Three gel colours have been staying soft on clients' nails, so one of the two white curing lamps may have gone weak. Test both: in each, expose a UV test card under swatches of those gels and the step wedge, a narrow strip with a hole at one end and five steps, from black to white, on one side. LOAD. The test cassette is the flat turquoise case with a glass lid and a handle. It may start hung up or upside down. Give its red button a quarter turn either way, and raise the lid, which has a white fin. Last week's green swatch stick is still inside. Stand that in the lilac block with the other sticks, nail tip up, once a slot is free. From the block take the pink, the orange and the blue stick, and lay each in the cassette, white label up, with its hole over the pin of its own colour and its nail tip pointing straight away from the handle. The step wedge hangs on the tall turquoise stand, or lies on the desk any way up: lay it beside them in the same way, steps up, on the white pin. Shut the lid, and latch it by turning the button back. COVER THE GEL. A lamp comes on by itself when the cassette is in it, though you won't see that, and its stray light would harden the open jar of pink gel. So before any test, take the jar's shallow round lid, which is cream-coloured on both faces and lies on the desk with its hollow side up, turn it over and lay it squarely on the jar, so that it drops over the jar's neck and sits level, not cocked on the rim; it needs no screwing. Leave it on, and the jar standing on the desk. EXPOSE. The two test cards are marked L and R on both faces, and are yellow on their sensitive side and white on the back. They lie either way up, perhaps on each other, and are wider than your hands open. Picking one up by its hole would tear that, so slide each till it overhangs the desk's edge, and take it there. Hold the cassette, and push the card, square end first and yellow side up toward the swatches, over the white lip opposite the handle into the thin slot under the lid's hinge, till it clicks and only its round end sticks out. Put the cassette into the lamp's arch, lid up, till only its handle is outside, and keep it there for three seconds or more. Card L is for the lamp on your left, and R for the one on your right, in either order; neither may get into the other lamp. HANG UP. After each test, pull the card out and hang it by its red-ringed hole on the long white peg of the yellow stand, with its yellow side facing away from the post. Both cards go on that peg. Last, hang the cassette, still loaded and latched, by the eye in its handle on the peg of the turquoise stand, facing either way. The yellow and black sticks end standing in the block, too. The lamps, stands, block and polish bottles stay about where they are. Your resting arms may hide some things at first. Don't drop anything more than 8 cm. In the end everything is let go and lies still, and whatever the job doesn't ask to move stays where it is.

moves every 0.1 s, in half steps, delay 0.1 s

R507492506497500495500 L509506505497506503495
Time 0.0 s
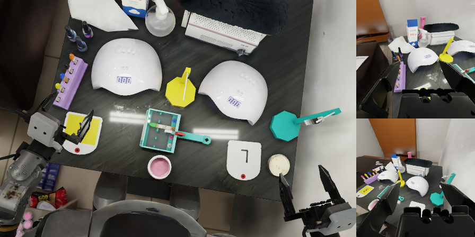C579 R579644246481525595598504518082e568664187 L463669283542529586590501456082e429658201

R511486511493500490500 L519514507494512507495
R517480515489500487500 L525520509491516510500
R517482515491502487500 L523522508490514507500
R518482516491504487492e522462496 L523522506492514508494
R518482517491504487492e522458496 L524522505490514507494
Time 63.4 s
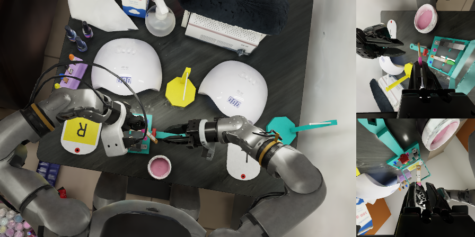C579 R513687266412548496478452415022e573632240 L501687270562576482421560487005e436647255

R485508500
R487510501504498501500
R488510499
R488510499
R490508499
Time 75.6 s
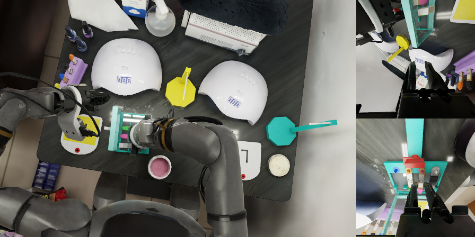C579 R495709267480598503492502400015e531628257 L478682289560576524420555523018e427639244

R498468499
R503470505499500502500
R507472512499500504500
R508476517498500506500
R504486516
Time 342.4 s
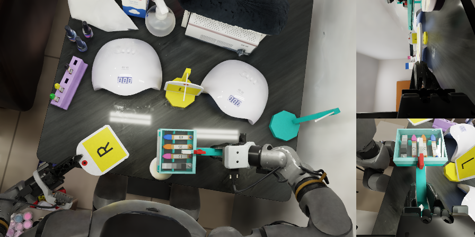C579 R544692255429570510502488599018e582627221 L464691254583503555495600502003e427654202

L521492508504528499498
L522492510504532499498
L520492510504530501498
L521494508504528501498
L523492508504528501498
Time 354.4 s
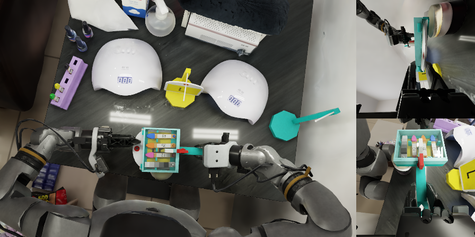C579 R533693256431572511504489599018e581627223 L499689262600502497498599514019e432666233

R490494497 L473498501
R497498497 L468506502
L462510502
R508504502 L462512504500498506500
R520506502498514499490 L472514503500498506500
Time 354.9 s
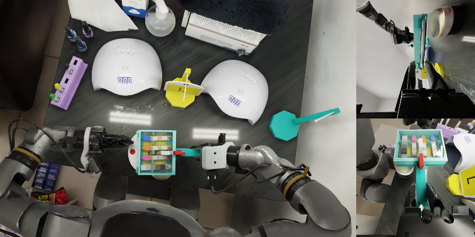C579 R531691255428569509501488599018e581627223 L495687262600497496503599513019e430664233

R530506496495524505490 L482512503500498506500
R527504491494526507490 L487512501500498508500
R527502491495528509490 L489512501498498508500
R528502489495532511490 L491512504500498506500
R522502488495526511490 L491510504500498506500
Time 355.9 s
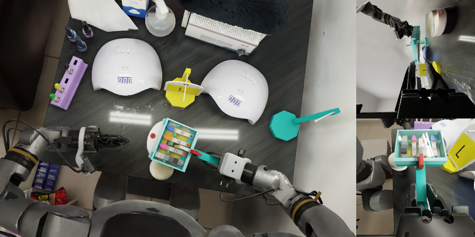C579 R540693252429563531537495593018e583626214 L492688262600500497501599513019e430663233

R525514484495528505490
R523514484495530503490
R524516482495532503490
R520516481493528502490
R516516480494528500490
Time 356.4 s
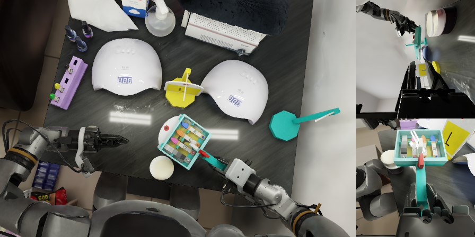C579 R545696249436561546558499582018e583627211 L492689262600500497500599513019e429663233

R516520480494532500490
R515520477494528500490
R513522477494528500490
R511520476492528498490
R507520475492524498490
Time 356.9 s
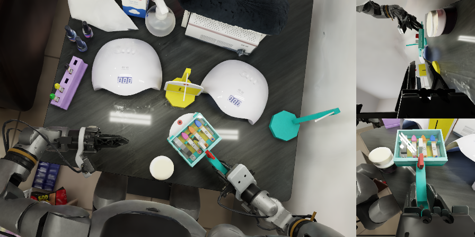C579 R549699247448563558575501566018e583629210 L492689262600500497500599513019e429663233

R506520477492524498490
R507524475490526497490
R505522476490526497490
R503514480492516498490
R502514480490516497490
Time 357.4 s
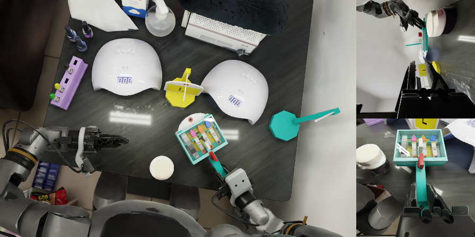C579 R550703245461565565586501551018e583631210 L492689262600500497500599513019e429663233

R504516478490522497490
R503520476488526497490
R502520478488526497490
R503516482488526497490
R503516482490526497490
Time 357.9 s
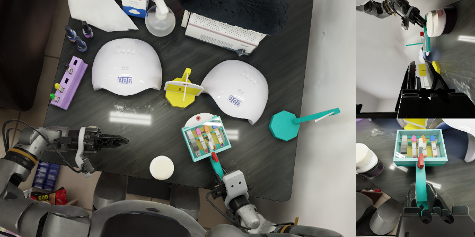C579 R551705244474568568594501534018e583634211 L492689262600500497500599513019e429663233

R502512484492518498490
R499510487492516498490
R501510490492518498490
R497514489492522500490
R499512487492518498490
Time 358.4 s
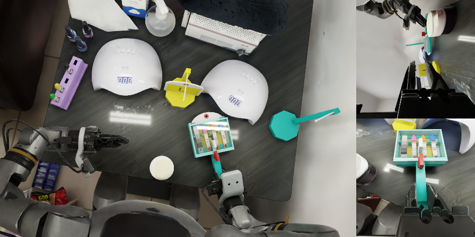C579 R551707244487571569598500519018e583638212 L492689262600500497500599513019e429663233

R500510492494516498490
R500508494494514498490
R496510493494514500490
R497508495496514501490
R497508495496514501490
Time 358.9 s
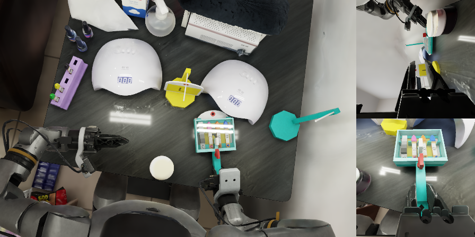C579 R551709246496572570600500505018e583642214 L492689262600500497500599513019e429663233

R500506494496510499490
R498504491496506499490
R497504487
R496504486
R496504486
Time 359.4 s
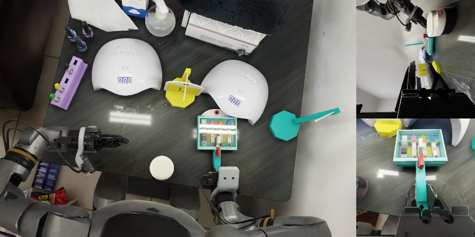C579 R551709247501572570600500498018e582644214 L492689262600500497500599513019e429663233

R496502486
R497502489
R498500493
R499502496
R501500498
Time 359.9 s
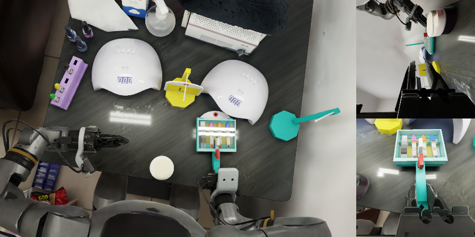C579 R551710245501573569600500499018e582644214 L492689262600500497500599513019e429663233

Re501496490
hold
hold
R498498506
hold
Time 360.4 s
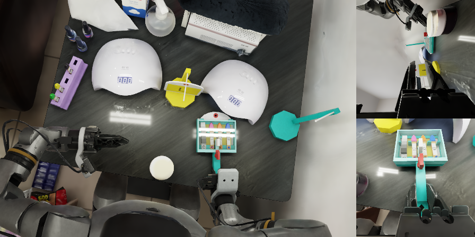C579 R551710245501573568600499499018e583644213 L492689262600500497500599513019e429663233

hold
hold
hold
hold
hold
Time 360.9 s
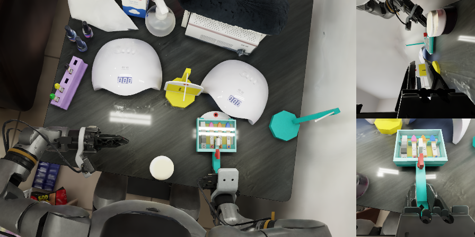C579 R551710245501573569600500499018e582644213 L492689262600500497500599513019e429663233

R501504511500508500490
R500506523500518500490
R501506527500522500490
R503502532500522500490
R503500534500520500490
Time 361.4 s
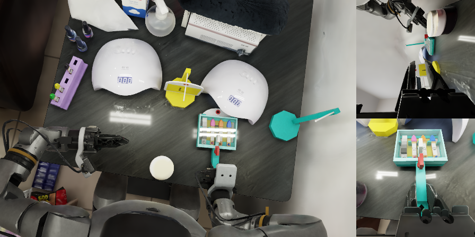C579 R550711248506573568599501490018e582647215 L492689262600500497500599513019e429663233

R501500534500516500490
R501500534500516500490
R500500535502516499490
R500500535502514499490
R504498537502514499490
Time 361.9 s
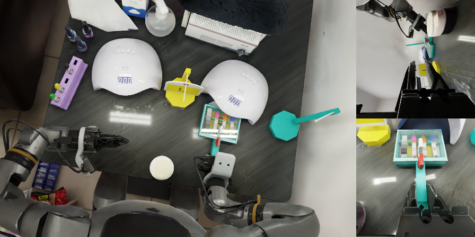C579 R550711254514574566598501478018e580650219 L492689262600500497500599513019e429663233

R506496537502514499490
R502496536502512499490
R504496537502512499490
R504496538502512499490
R506494539502512499490
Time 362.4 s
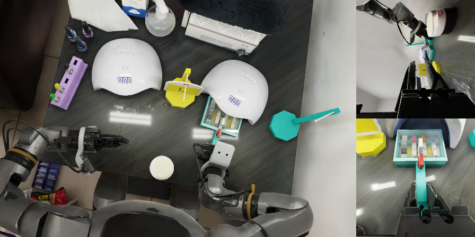C579 R550712261521573565595501468018e578653223 L492689262600500497500599513019e429663233

R504494538502512499490
R507494535502512499490
R505494535502510499490
R506492531502510499490
R504492530502508499490
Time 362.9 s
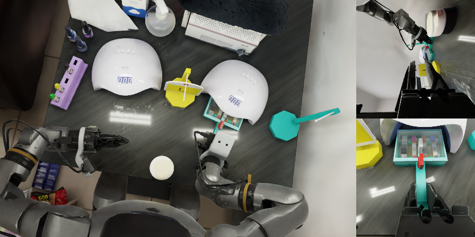C579 R551712267526574562592500461018e576654227 L492689262600500497500599513019e429663233

R505492528502508499490
R505492526504508499490
R506492524504506499490
R506492524504506499490
R504492524502506499490
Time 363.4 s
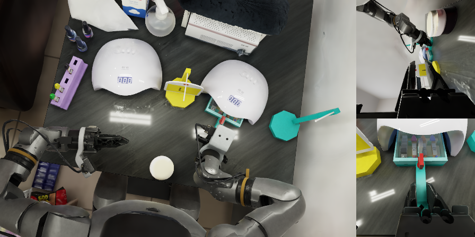C579 R552712270530574561590500456018e575654229 L492689262600500497500599513019e429663233

R500492523
R502492521502504499490
R503492519
R504492522504504499490
R502492521504504501490
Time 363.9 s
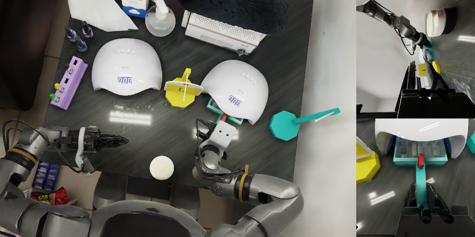C579 R552712273532574560588500453018e574654230 L492689262600500497500599513019e429663233

R502492523504504501490
R502490521502504499490
R502490521502506499490
R502490521
R502492521e498506499
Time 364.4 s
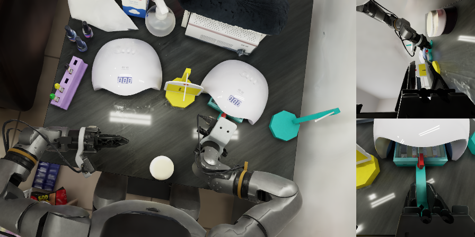C579 R553712275533574559587500450018e573654231 L492689262600500497500599513019e429663233

R503492519e499506498
R500490516
R499492512
R499492510
R499492510
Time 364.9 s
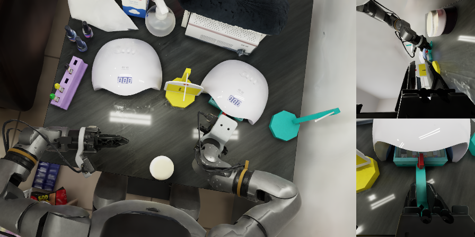C579 R553712276534574558586500450018e573655231 L492689262600500497500599513019e429663233

R499492510
R499492510
R500494508
R500494506
R498496506
R499496504
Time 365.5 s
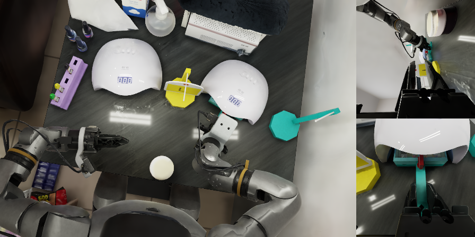C579 R553711277534573559586500449018e573655231 L492689262600500497500599513019e429663233

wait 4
R503500503
R504500507
R506500508
R505500505
hold
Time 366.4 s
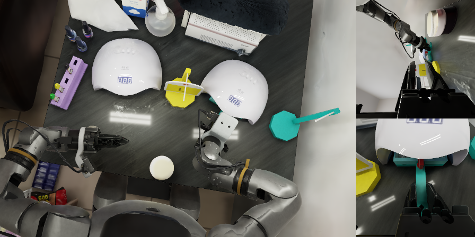C579 R554711278535573559586500449018e573655231 L492689262600500497500599513019e429663233

hold
hold
hold
hold
hold
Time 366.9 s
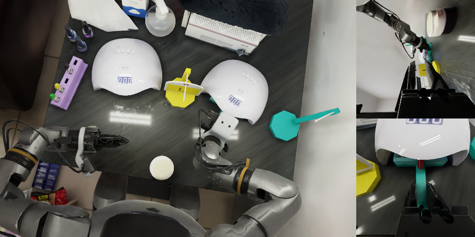C579 R554711278535573559586500449018e573654232 L492689262600500497500599513019e429663233

hold
hold
hold
hold
hold
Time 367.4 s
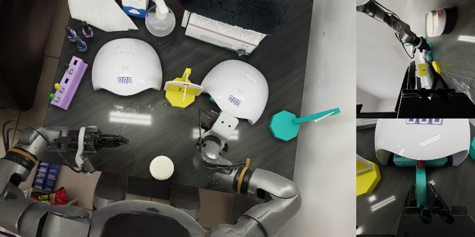C579 R554711278535573559586500449018e573654232 L492689262600500497500599513019e429663233

hold
hold
hold
hold
hold
